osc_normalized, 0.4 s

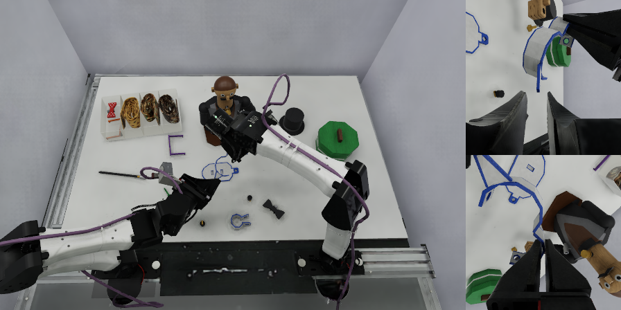R 301 -9 195, 57 -7 -82, 66 64 40, 4. L 198 45 167, 87 -43 -22, 3 -41 91, 21. Camera -170 17 962, 50 -3 -87, -2 -100 3

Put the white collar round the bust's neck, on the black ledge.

[0.000, 0.000, 0.000, 0.000, 0.000, 0.000, 1.00, 0.053, -0.029, -0.021, 0.000, 0.001, -0.001, 0.51]
